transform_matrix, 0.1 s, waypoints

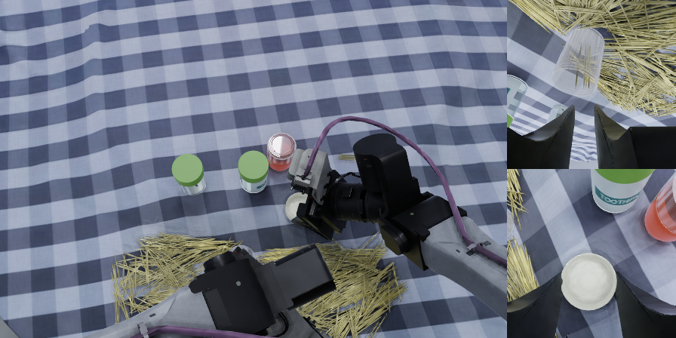R 362 -50 21, 18 79 -59, 97 -24 -3, 49. L 245 52 73, 23 -1 -97, -77 60 -19, 19. Camera 155 12 757, 34 3 -94, 7 -100 -1
right matrix: 0.164 0.971 0.176 0.362 0.567 -0.239 0.788 -0.050 0.807 -0.030 -0.589 0.021; gripper: 0.049
left matrix: -0.591 -0.774 0.229 0.245 -0.796 0.605 -0.010 0.052 -0.131 -0.189 -0.973 0.073; gripper: 0.019

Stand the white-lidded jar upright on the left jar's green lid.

right matrix: 0.154 0.970 0.186 0.361 0.561 -0.241 0.792 -0.054 0.813 -0.018 -0.582 0.057; gripper: 0.044
left matrix: -0.557 -0.792 0.250 0.251 -0.830 0.536 -0.154 0.047 -0.012 -0.293 -0.956 0.129; gripper: 0.059
